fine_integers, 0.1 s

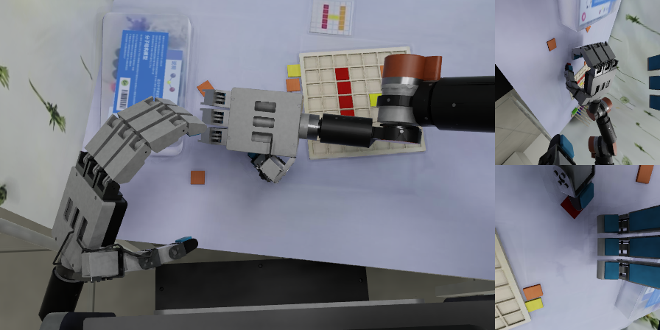R 390 31 12, 29 -7 -96, -66 -74 -14, 18, tips -100 -69 134, -90 -98 127, -66 -115 124, -40 -130 120. L 241 126 185, 16 -77 -62, 97 0 26, 141, tips -105 37 147, -155 202 129, -125 219 128, -94 233 128. Camera 85 36 907, 28 -1 -96, -4 -100 0
38988,3084,1246,-28576,11151,-4609,1794,-10020,-6889,13352,-9021,-9771,12656,-6561,-11491,12378,-3974,-13004,11972,24137,12577,18458,17265,15232,-5464,14150,-10460,3681,14688,-15505,20195,12903,-12503,21861,12803,-9370,23307,12756

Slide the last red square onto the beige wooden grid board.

39739,2464,1133,-28349,12105,-4466,2021,-10084,-6921,13327,-8982,-9710,12610,-6565,-11499,12384,-3963,-12984,11955,24127,12560,18463,17275,15220,-5464,14187,-10485,3678,14687,-15483,20162,12924,-12461,21795,12845,-9403,23363,12725
